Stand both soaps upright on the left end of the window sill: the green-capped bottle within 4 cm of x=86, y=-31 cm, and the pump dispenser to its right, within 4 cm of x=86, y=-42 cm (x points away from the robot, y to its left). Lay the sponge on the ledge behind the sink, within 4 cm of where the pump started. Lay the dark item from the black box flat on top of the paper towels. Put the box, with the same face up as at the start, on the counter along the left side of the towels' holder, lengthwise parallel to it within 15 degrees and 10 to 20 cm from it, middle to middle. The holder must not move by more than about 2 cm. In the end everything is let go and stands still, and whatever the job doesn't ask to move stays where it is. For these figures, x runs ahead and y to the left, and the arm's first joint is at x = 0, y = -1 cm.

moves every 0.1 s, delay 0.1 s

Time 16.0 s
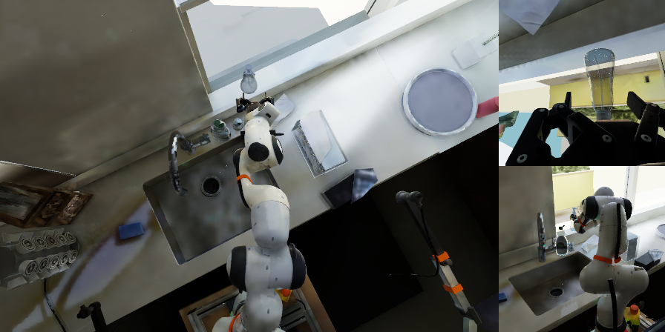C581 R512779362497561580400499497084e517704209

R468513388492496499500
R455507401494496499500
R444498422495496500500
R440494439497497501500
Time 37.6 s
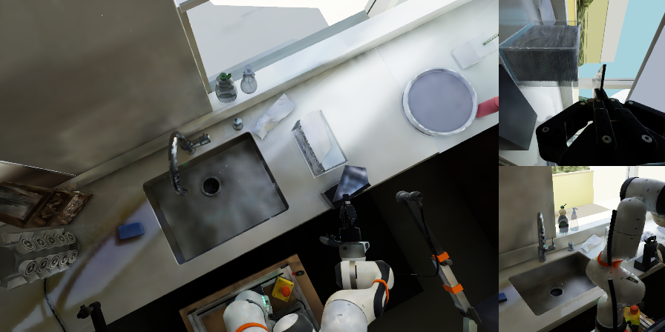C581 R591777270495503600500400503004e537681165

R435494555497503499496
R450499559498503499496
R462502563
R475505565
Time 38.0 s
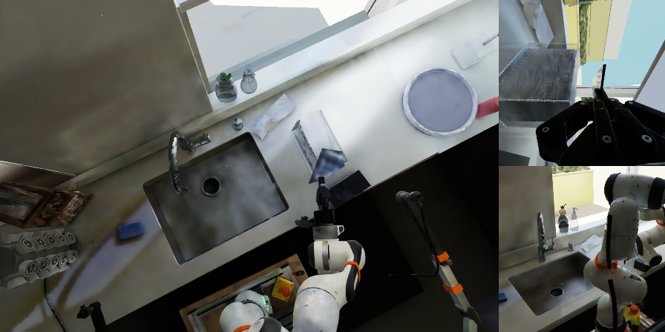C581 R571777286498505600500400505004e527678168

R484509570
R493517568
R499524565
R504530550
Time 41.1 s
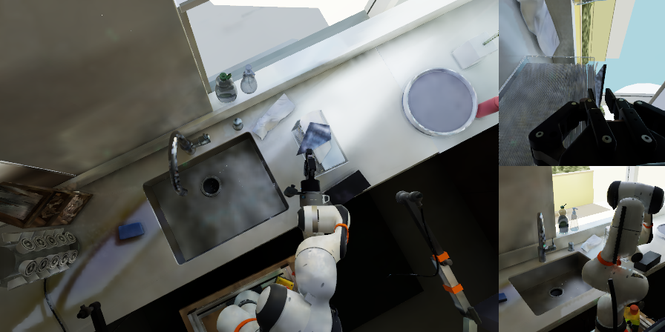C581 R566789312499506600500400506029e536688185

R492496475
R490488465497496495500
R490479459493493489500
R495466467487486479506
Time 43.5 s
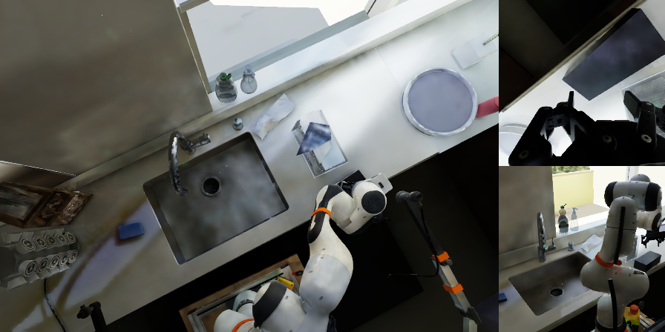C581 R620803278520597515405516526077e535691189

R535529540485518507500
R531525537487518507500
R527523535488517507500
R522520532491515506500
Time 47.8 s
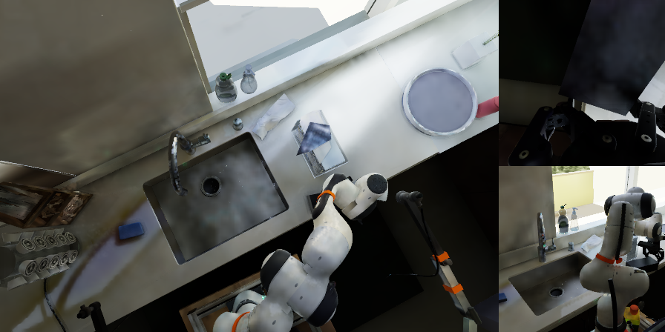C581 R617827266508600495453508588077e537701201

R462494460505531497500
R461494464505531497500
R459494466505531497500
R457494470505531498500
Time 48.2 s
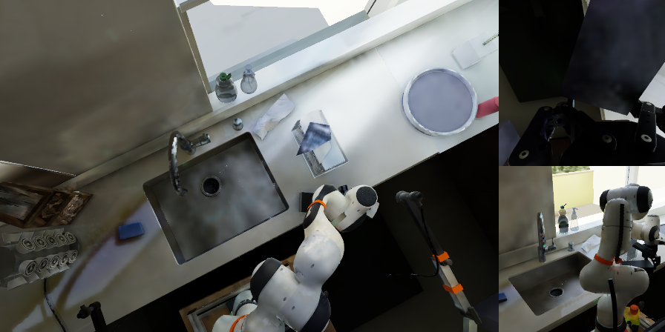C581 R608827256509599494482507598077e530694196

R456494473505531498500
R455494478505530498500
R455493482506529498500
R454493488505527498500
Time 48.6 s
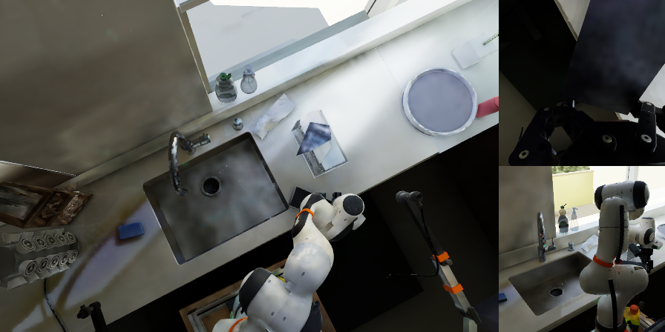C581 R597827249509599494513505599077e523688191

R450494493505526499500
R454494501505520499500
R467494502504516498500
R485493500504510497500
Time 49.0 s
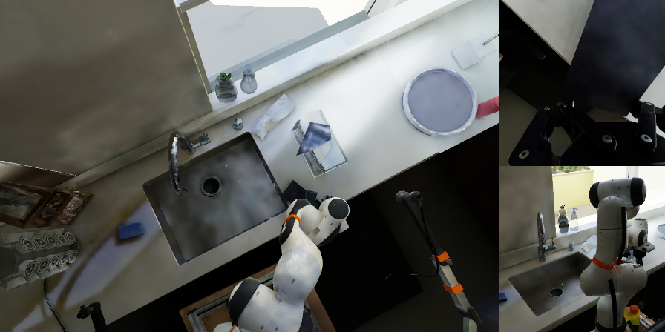C581 R583828248507600494535503594077e519685188

R496492499503505497500
R502492499503502497500
R504493499502501498500
R504493499502500498500
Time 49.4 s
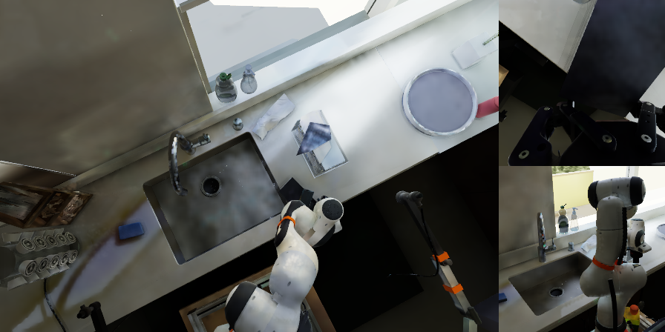C581 R581828247507600495539502592077e517684186

R505493500502500498500
R504493500502500498500
R502495500
R501497500
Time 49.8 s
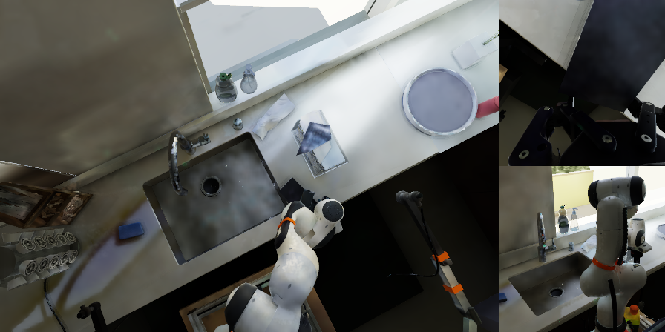C581 R582826247509600496539500592077e517683185

hold
hold
hold
hold
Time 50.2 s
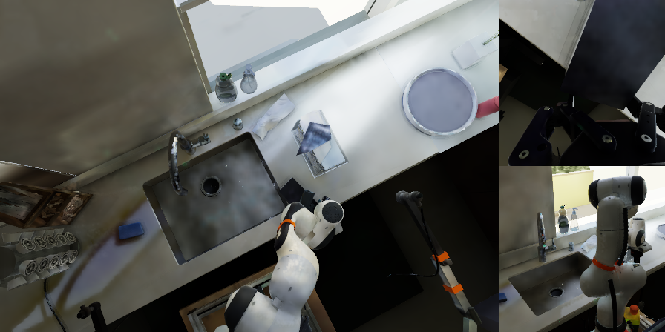C581 R582826247509600497539499592077e517683184

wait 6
R491501503500503499500
R480501506500507499500
R468501512501511499500
R459501517502513500500
R457500524502515500500
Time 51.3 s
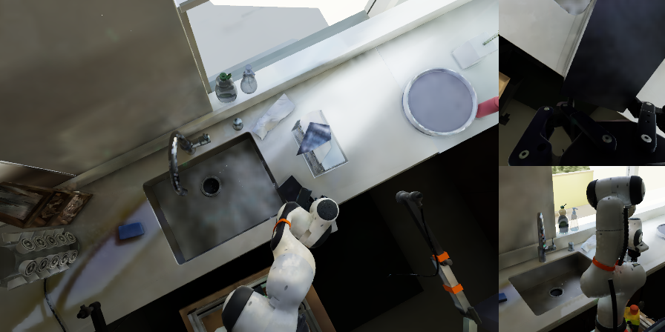C581 R575826250510599496547499588077e514683185

R459499529502516500500
R464498535502515500500
R470498540501513501500
R477500546501508500500
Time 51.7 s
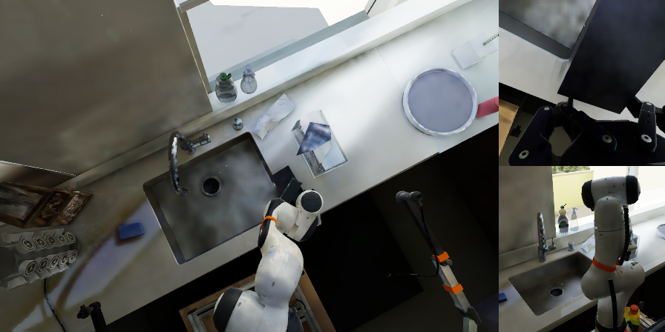C581 R564825259511599498559495581077e510683186

R483502550500504499500
R488504552501499495500
R492506554502495491500
R493507554501492491500
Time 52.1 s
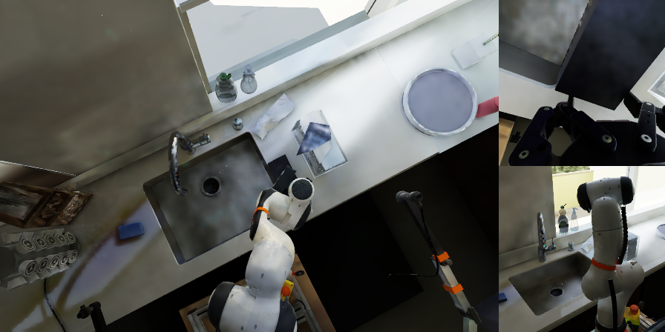C581 R560824272515599501559491580077e506686191

R495507555501490492500
R498507548500491494500
R499507540499493496500
R501507527498495498500
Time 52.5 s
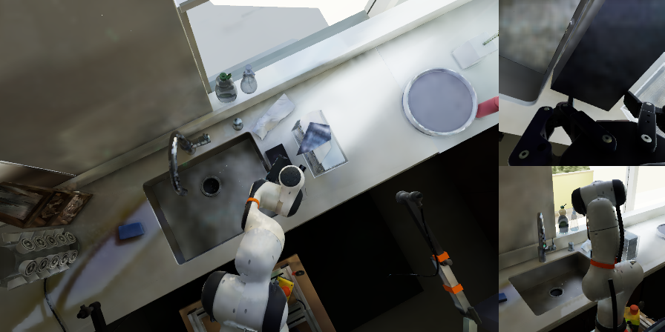C581 R558824285521598504551485585077e503690197

R501506516498496500500
R500506509497497501500
R499506505497498501500
R499505503497498502500
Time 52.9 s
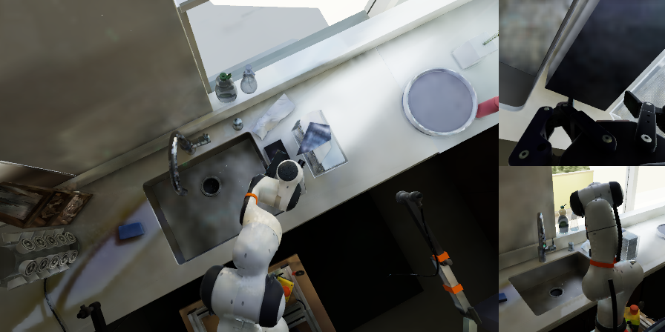C581 R558824288523597505550484585077e502692200

R498505503497498502500
R499505502498498502500
R499504502
R499503501
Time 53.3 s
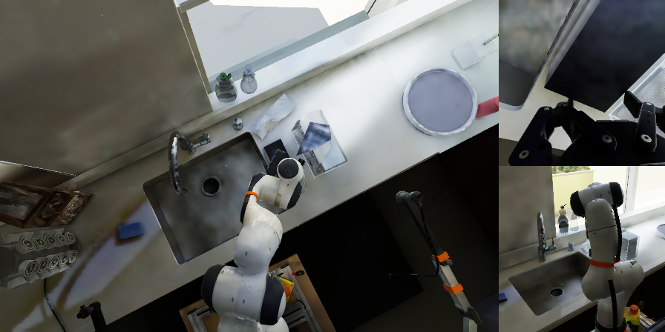C581 R559825289522597503548486586077e502693200

R498502500
R498501500
R498500500
hold
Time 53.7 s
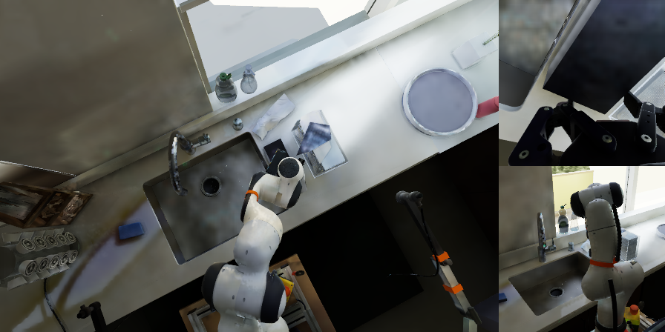C581 R558826289522598503548487587077e502694201

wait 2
R504495495
R509491490
R509476490
R508460490
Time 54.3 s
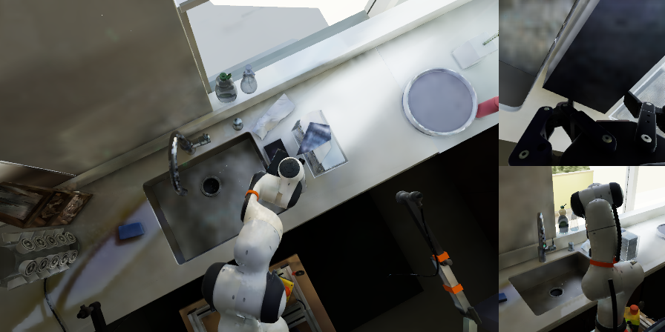C581 R560825289522598503549487586077e503693200

R496447484
R483439477
R462445466499497501500
R446456457499495503500
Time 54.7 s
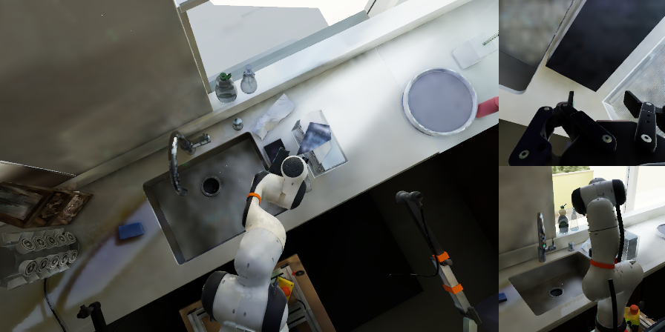C581 R558811288522597503547487587077e503687192

R428473449498491507500
R418486444497488509500
R414493442497486510506
R412495443497485510506
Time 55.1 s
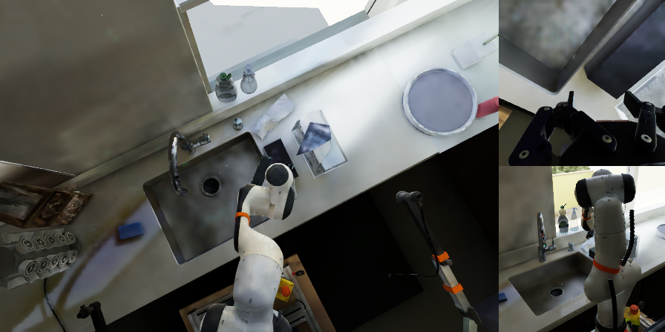C581 R537806277515599501536493593078e505679177

R411495444498485510507
R412493445499486509500
R414492446499486509500
R415492447499486508500
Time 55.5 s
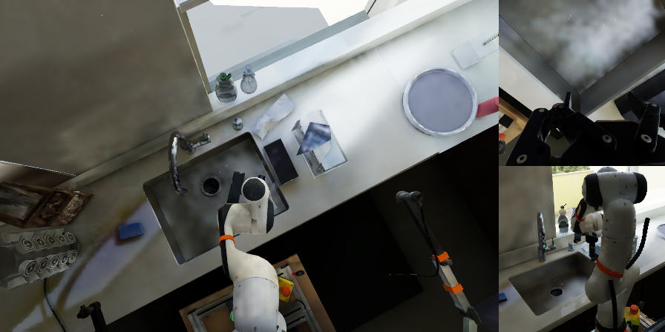C581 R510805264506600499520499598085e509675165

R416492447500487508500
R417492448500488508500
R416492448500489508500
R416492449500489508500
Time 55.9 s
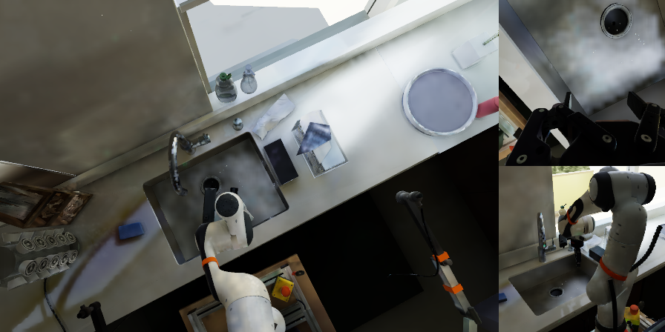C581 R484804252499600499504502600085e512673157

R416493452500490507500
R416494455500491507500
R416497460500492507500
R416499464500493506500
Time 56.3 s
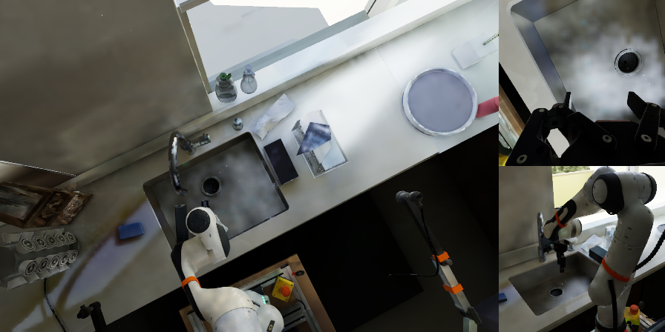C581 R457802239492600496490503599085e511673153

R415503471500494506500
R413506479500495504500
R411511487500496503500
R409516494499497502500
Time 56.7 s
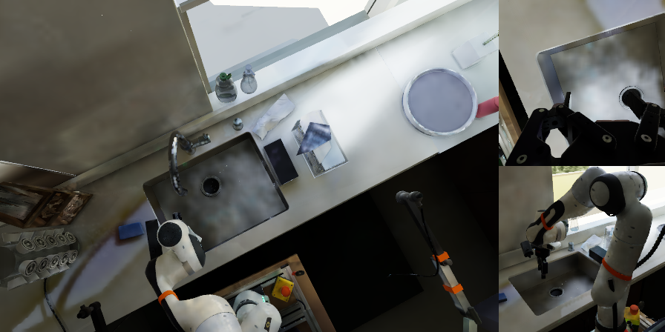C581 R431801228486599494480503598085e504674155

R408520500498499501500
R407523505498500500500
R407525509498500500500
R406526511497501500500
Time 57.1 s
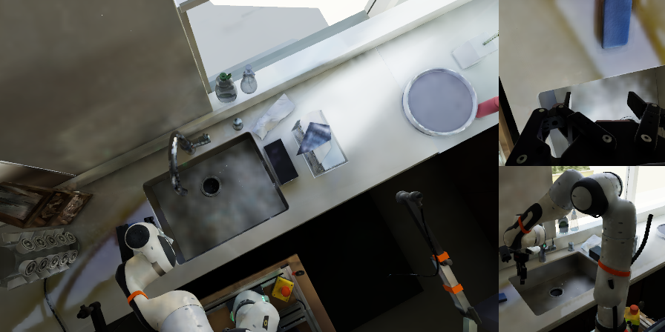C581 R403804225483598490475505597085e488677162

R414531512497501499500
R423535511497502498500
R444544510498502498500
R462551509498503498500
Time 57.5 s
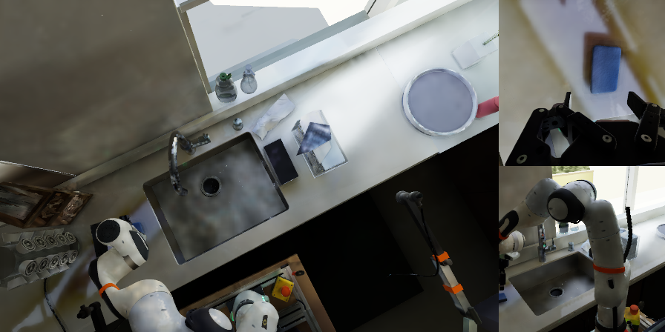C581 R379812226482598487472507596085e471685170

R480547508499503498500
R490539509500503498500
R495524510
R497512509
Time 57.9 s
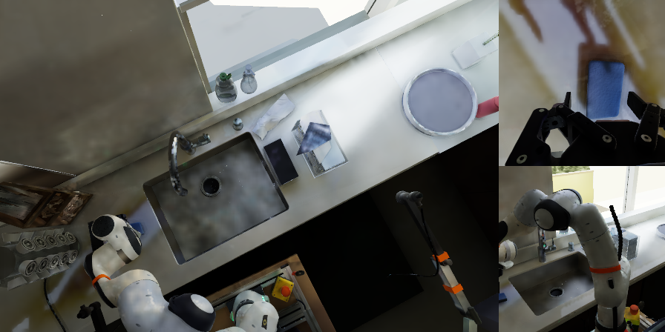C581 R375824226485598484473511596085e462692174

R499504508502502501500
R500501507503502501500
R502502506502502501500
R503502505
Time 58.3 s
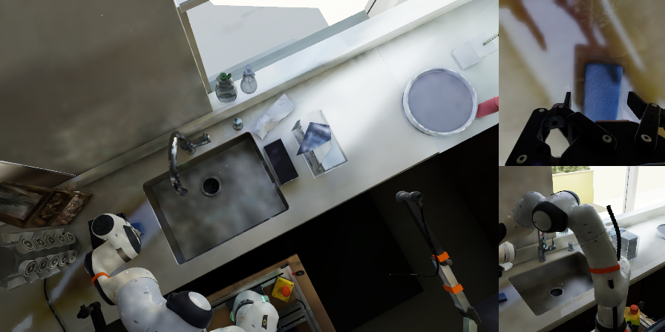C581 R373824227484598485474510596085e461694175

R504503503
R504503501
R503502499
R502501498
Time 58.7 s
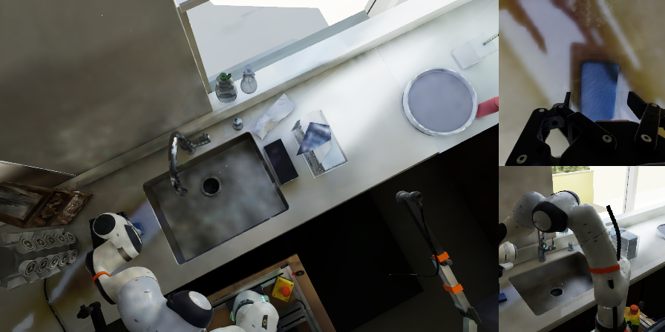C581 R374825228483598486475509596085e461694175

hold
hold
hold
hold
R499498499
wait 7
R502504501
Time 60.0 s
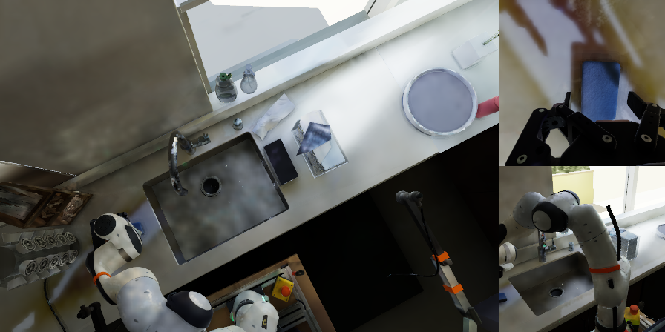C581 R374825228483598486475509596085e461694175

R503509501500502500500
R504514502
R505517502501503499500
R503516502501502499491
R502513502500501499491
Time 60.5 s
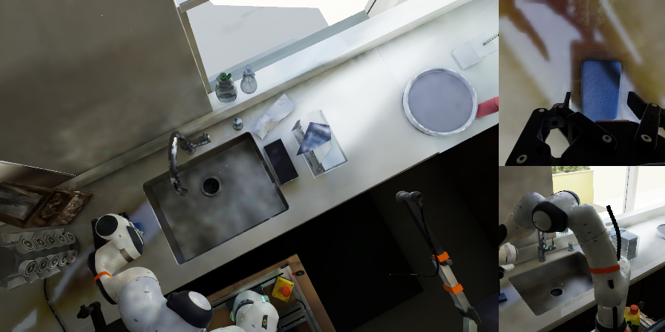C581 R375827228483598487477509597083e461694175

R500511502500501500493
R500509502
R500508502500500500460
R500508502500500499460
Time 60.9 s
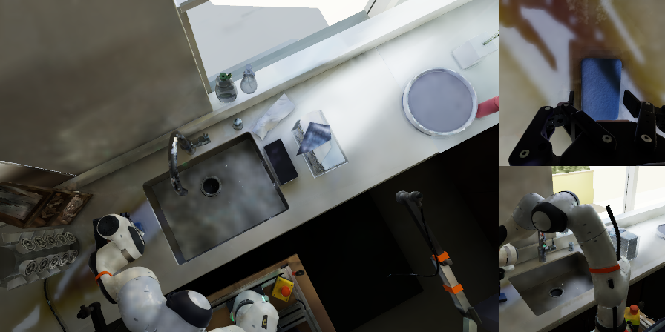C581 R375828228483598487478509597073e460694175

R500508502500499499460
R499506502500499500460
R498504502500499500460
R499505500500499500460
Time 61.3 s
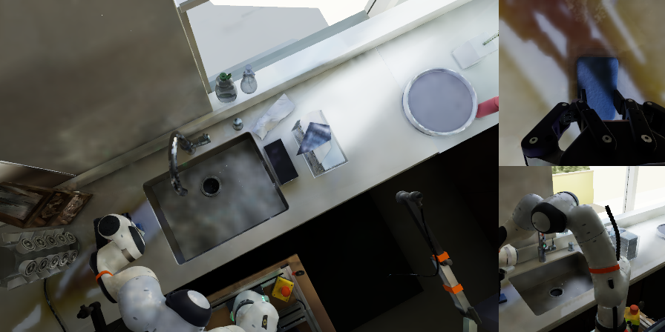C581 R375829229483598488479508597034e460694176

R501497500499499499466
R503490500499499499475
R505480500499499498485
R507469502499499498495
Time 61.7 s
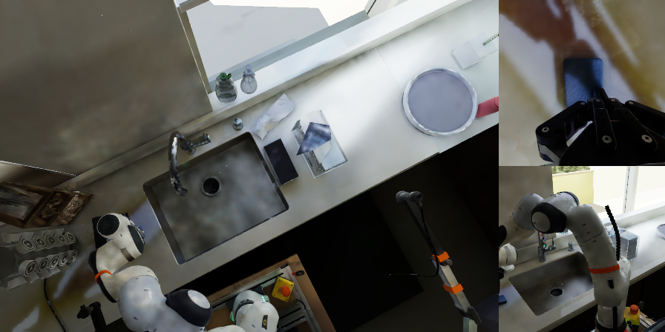C581 R374828230482598488479508597000e460694176

R507465504
R508462504
R507468502
R508476500
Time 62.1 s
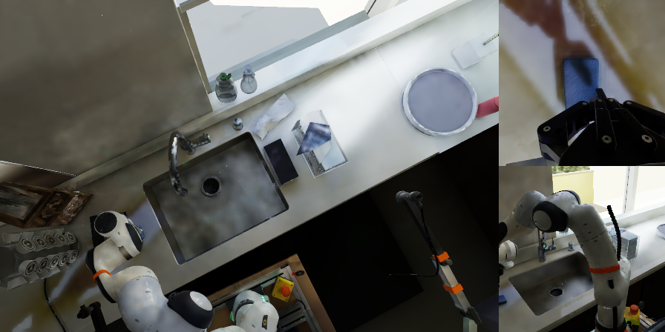C581 R374822231482598488478508597000e461693175

R507482499
R508485499
R508486499
R507486499
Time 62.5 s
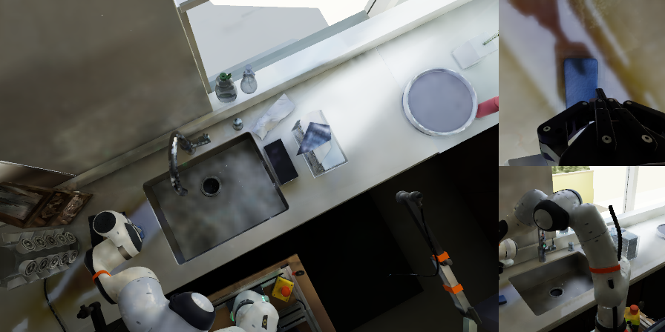C581 R375821232482598487478508597000e463692175

R506487499
R504489498
R503494498
R503499498
